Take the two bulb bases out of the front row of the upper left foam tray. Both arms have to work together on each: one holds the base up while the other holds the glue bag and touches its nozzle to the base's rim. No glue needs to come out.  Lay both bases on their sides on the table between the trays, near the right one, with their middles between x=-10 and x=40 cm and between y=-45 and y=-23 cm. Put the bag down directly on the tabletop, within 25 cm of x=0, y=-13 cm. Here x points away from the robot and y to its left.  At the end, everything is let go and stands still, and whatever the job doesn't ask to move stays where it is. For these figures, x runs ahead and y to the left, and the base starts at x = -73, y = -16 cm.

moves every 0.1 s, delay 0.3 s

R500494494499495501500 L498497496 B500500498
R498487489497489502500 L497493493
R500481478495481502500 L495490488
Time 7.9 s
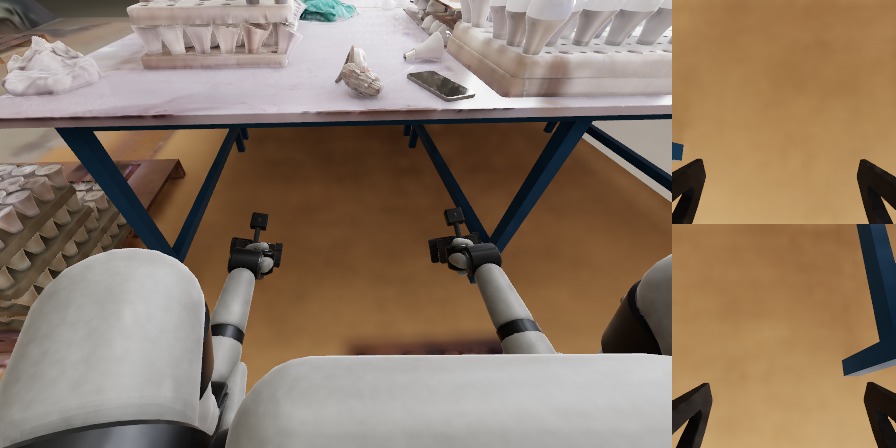C545 R582658385511568573598480503089e573603268 L440660381485569571598521501089e453603266

R502478471493477502500 L491493483
R504475466492474502500 L489491478
R505473466492474502500 L490488477
R502473466492473501500 L489485475e495505474
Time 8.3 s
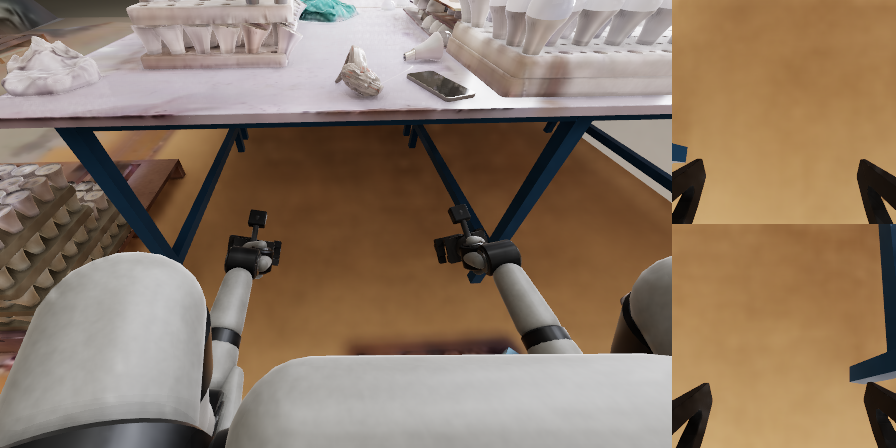C545 R581651380496570571596484522089e582600262 L439656379485568572598521501089e452604263

R499474466492472500500 L489485474e495504474
R496475469494471499500 L488483474500501500500
R495474472495471498500 L488482475500502499500
R492476475496472496500 L489481477500503498500
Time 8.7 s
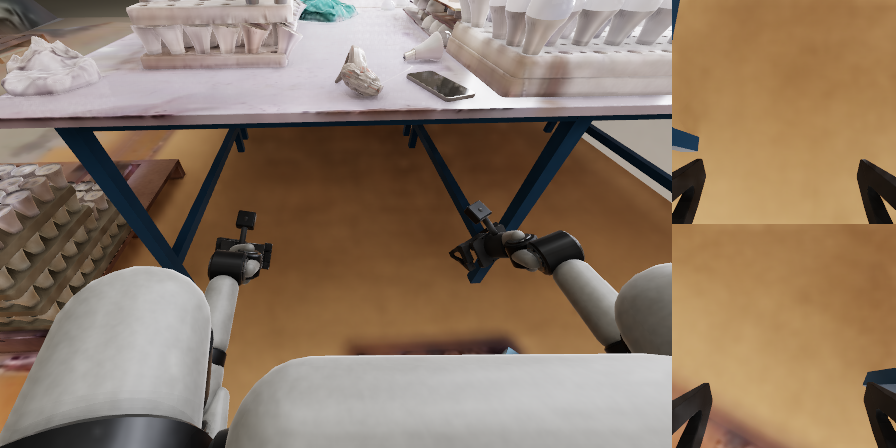C545 R582639365467577555579491560089e603587254 L434648370485568572598521501089e448605254

R490477477497472495500 L490480478501504498500
R486478480498472494495 L489479479502505498500
R486479483499473492495 L489479480502505498500
R484479486501473491495 L490479482502506497494
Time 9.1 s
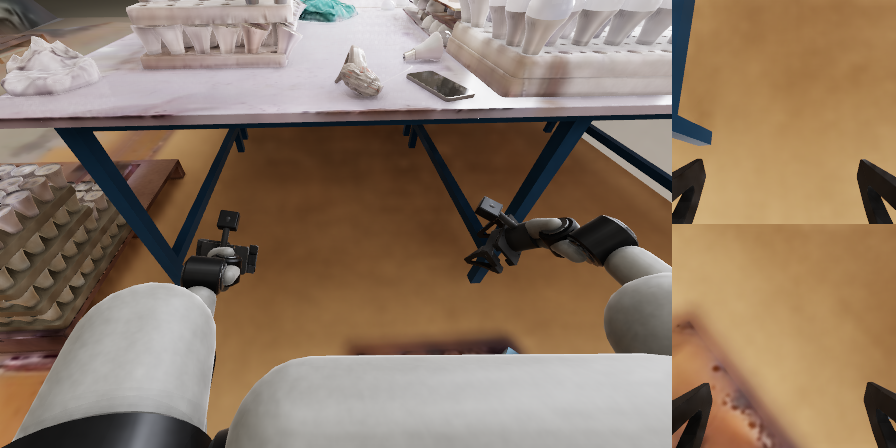C545 R580627357453581536549491586089e614573252 L429639362488566574598519499089e445605244

R485478489502473491500 L491477484503507496494
R486476491503473490500 L489476486504508496494
R486476491503473490500 L491475488504509496500
R485478489502473491495 L491475490505509496495
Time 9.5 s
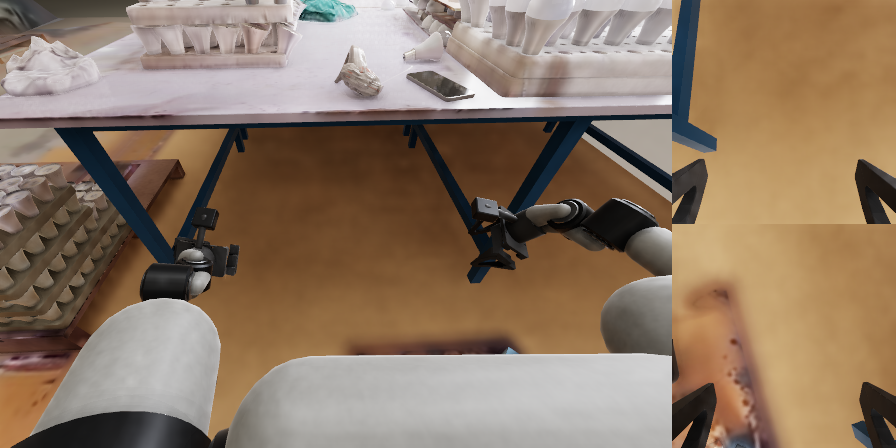C545 R574621351451585520518487598083e618564253 L424630357495563577599516494085e441603237

R486477490502473491495 L492473491506509495500
R486475491503473490495 L492474491505509494495
R485474492504473490500 L491473492505510495500e488490491
R485474492504473491500 L491473494506510495495e487489493
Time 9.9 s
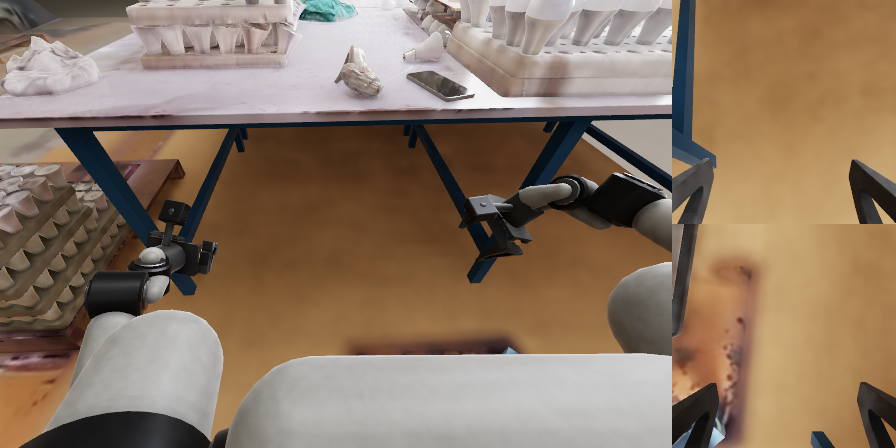C545 R569612347457590506479483596080e620556258 L418619352507557582598511484079e438601231

R484475492503473492500e497485516 L488476492505509495500
R483475492503473492495e497483517 L489477492505509495495
R486472495505474491495 L489475493505509495500
R487471497505474491495 L490478494505508495495
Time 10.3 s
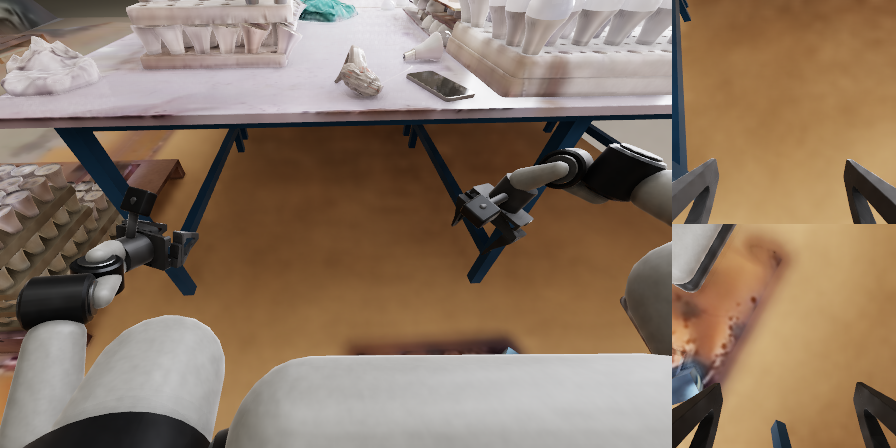C545 R563604342470595495442486580077e619551263 L414606350522548585596506472073e435598228

R484475493504474492500 L491479495505507496500
R484479493503476493500e493478518 L493480497504506497500
R488478495503478492500e493462517 L494482498504505498500
R494478500504484493500 L496486499503504498500
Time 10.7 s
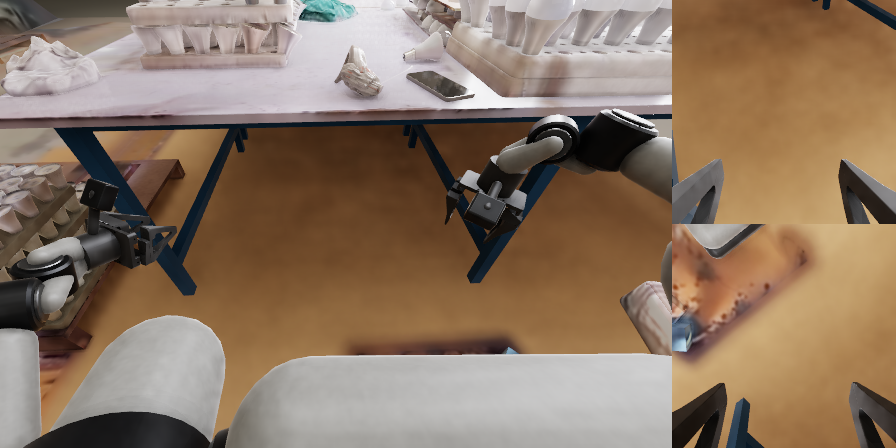C545 R558595339484598491415491553071e617547269 L410597346535540585592501462067e433596228

R495480503505489496500 L497490499502504499500
R497492500502494498500 L499493500
R499500498500497499500e498493502 L500496501
Re499494501 L501498501
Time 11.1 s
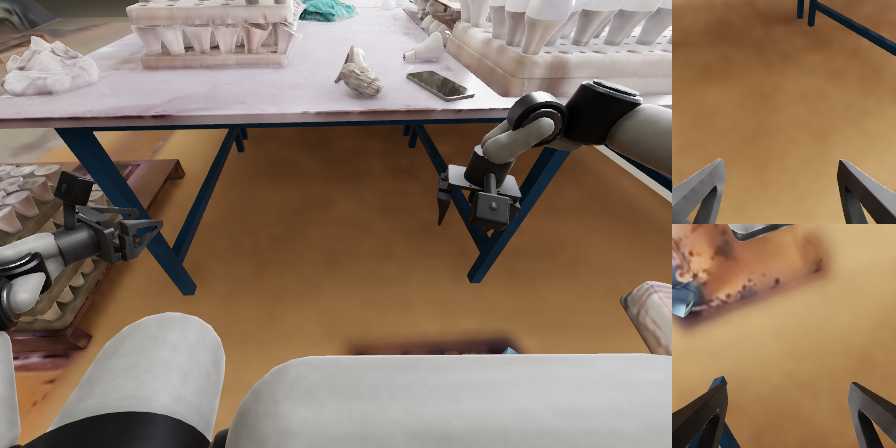C545 R553588336495600492404498528070e615539275 L407592345541535584590500456066e431595229

L501498500
R501498501 L501498500
L501498501
L501498501
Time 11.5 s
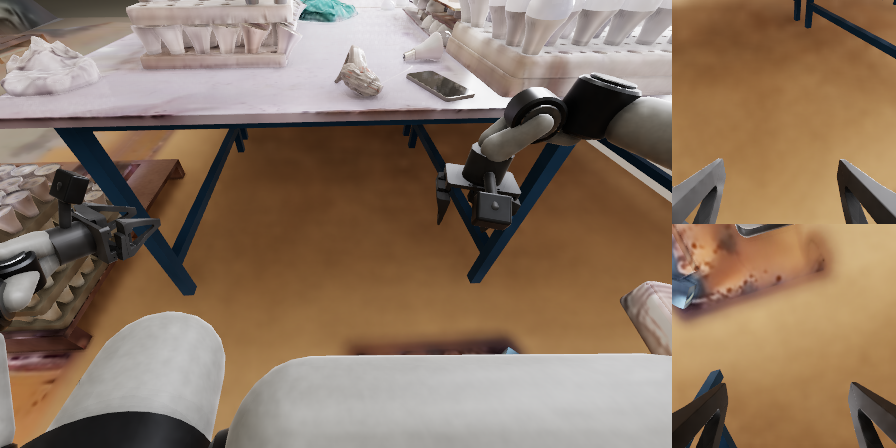C545 R552587336497600492403499524070e614537275 L407591345542534584589500455066e431594229

hold
hold
hold
R500494499e500494501 L500493500e501494500
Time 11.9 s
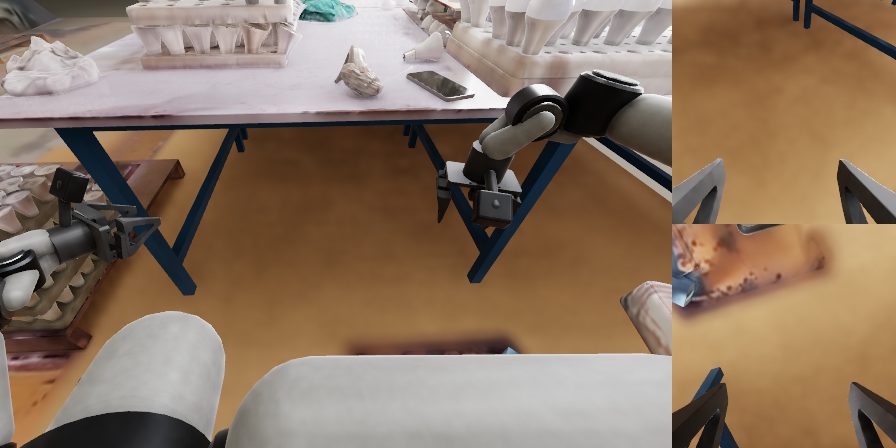C545 R552587336497600492403499524070e614536275 L407590345542534584589501455066e431594230

R500487500e500487501 L500486500e501487500
R500481501e500482501 L500483500e502481500
R501479500e500479501 L501481500e503477499
R500479499e500478501 L501480500e502476499
R500478500e500478501 L500480500e502478499
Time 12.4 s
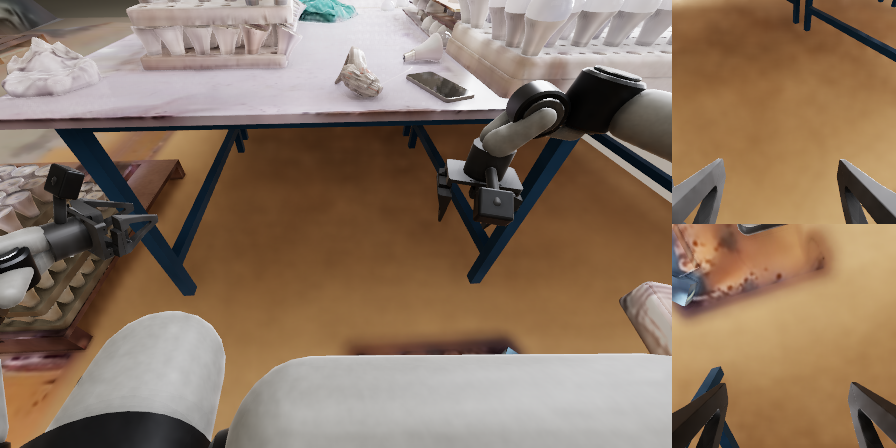C545 R552586336497600492403499524070e614535276 L407589345543534584589501454066e430594230

R499478500e500479501 L499482499e503478499
R500478500e500479501 L499481499e504476499
R500479500e500478501 L500481500e503477499
R499478500e500478501 L501481500e502478499
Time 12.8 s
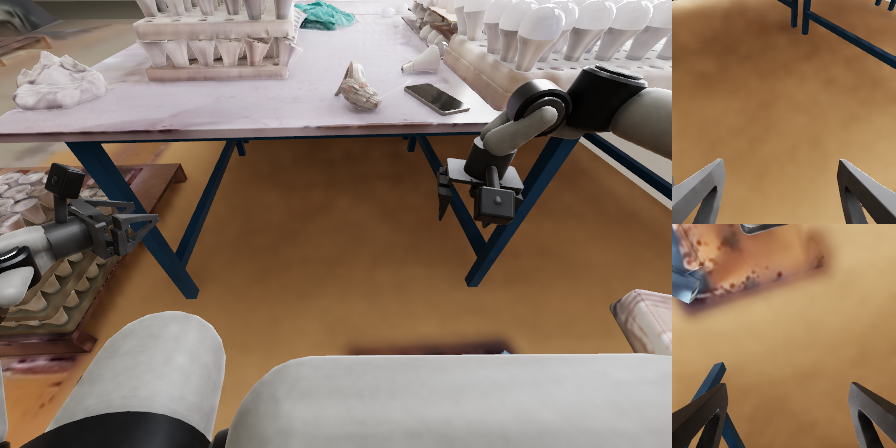C545 R553586336497600492403499524070e614535276 L407588345543533584589501454066e430594230

R499478500e500479501 L500482500e503478499
R499478499e500479501 L499481500e503476499
R499478499e500478501 L499481500e502477499
R499478500e500479501 L499482500e503478499
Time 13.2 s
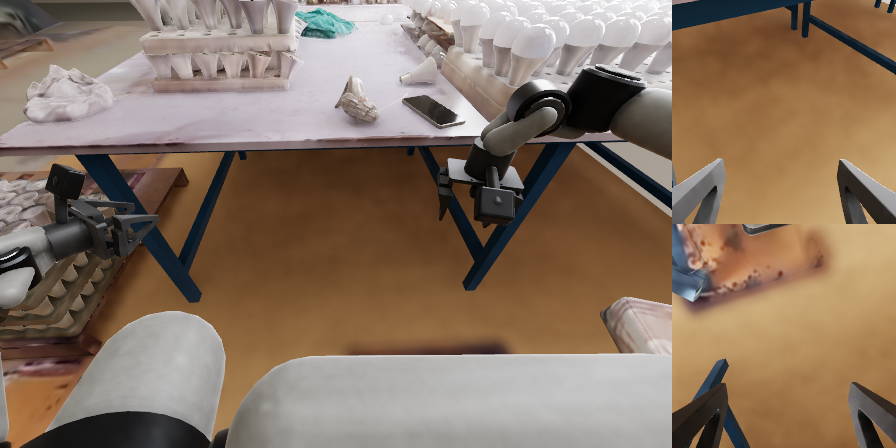C545 R553586336497600492403499524070e614535276 L407589345543533584589501454066e430594230

R499479499e500479501 L499481500e504476499
R499479499e500479501 L500480500e503476499
R499477500e500478501 L500480499e502478499
R499477500e500479501 L499482499e503478499
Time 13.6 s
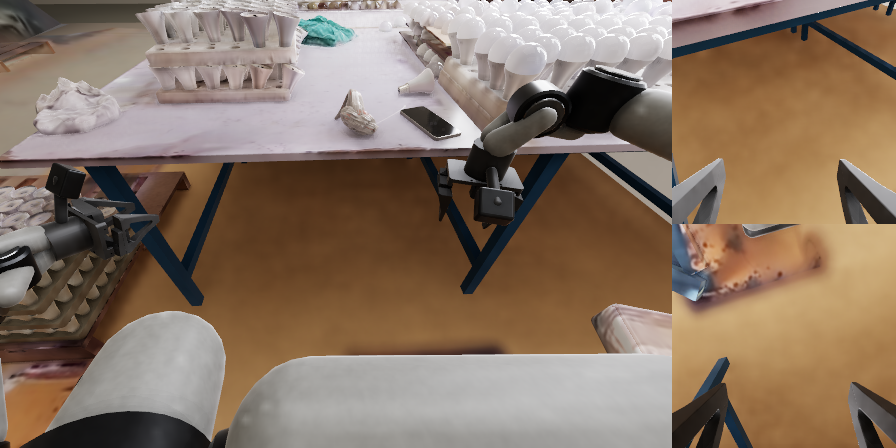C545 R553586336497600492403499524070e614535275 L407589345543534584589501454066e430594230

R499478500e500478501 L499481500e504476499
R499479499e500478501 L499481500e503477500
R499478500e500478501 L500481500e502478499
R499478500e500480501 L499482500e503478499
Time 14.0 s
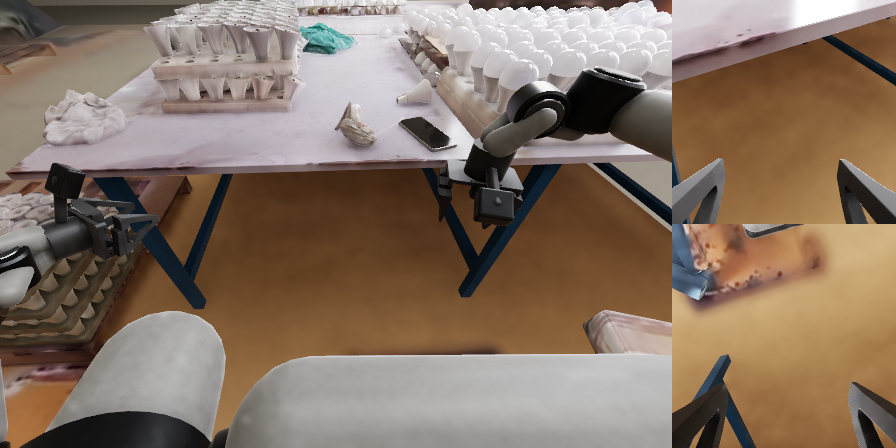C545 R553586336497600492403499524070e614536275 L407589345543534584589501454066e430594230

R499478500e500479501 L500480500e503476499
R499478499e500478501 L500480500e502477499
R499478500e500479501 L500482499e503478499
R499478499e500479501 L499481499e504476499
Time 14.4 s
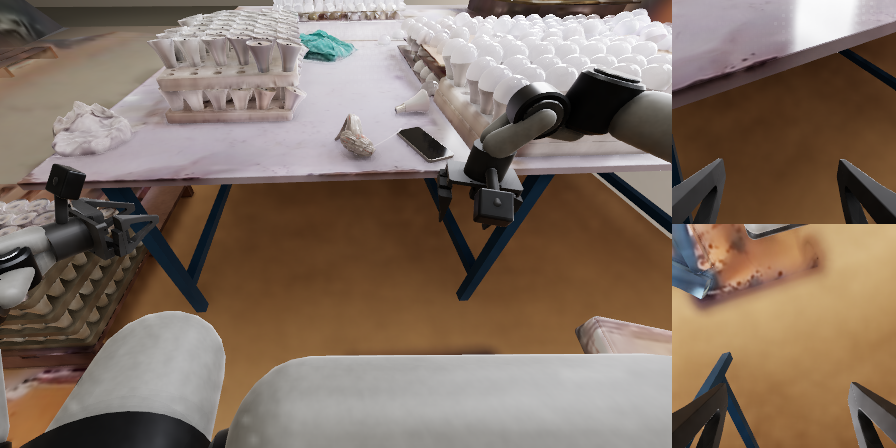C545 R553586336497600492403499524070e614535275 L407589345543533584589501454066e430594230

R499478499e500478501 L499481500e503476499
R499477500e500478501 L500481500e502478499
R499478500e500479501 L500482500e503478499
R500479499e500479501 L500481499e504476499
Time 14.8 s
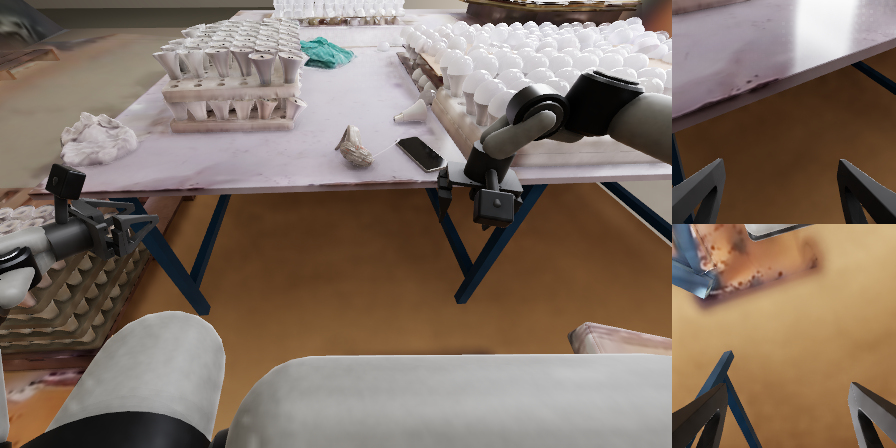C545 R553587336497600492403499524070e614536275 L407589345543534584589501454066e430594230

R500479500e500478501 L500481500e503477499
R499478500e499478501 L500481500e502478499
R498478500e500479501 L499482499e503478499
R499478499e500479501 L499481499e503476499
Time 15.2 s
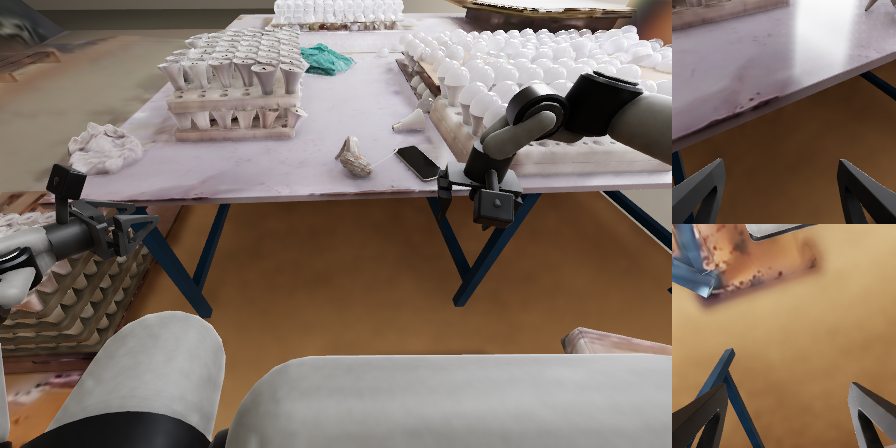C545 R553587336497600492403499524070e614536275 L407589345543534584589501454066e430594230

R499478500e500479501 L500481500e502477499
R499477500e500479501 L501482500e502479499
R498478500e500479501 L500483500e503478499
R499479499e500479501 L498481499e503476499
